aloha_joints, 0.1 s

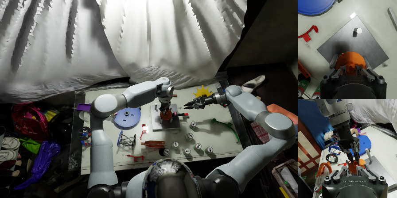R joints -145 -34 72 71 90 2 -75, 473 -220 207, -3 91 -41, 90 -16 -42, 25. L joints 150 84 -94 -69 146 -17 -66, 478 -102 115, -10 -12 -99, 78 -63 -1, 26. Camera 14 46 1230, 46 -3 -89, -8 -100 0
[2.624, 1.467, -1.648, -1.206, 2.548, -0.302, -1.149, 0.25, -2.524, -0.599, 1.264, 1.247, 1.577, 0.044, -1.305, 0.24]

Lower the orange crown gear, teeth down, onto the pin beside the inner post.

[2.628, 1.451, -1.655, -1.240, 2.531, -0.376, -1.112, 0.00, -2.524, -0.599, 1.264, 1.247, 1.577, 0.044, -1.305, 0.24]
